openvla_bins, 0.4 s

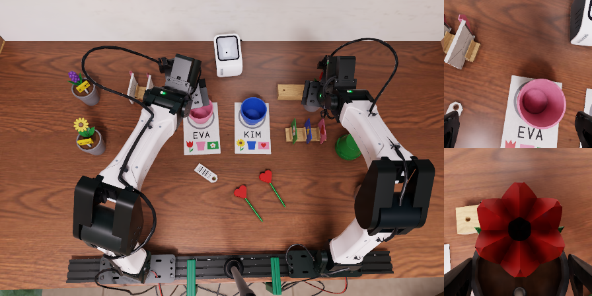R 287 -163 904, 4 -25 97, 99 12 -1, 72. L -110 -147 840, -8 -25 96, 98 -19 3, 91. Camera 926, 3 -33 -94

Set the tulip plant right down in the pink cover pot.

92 129 120 127 124 117 85 94 141 120 129 127 133 255
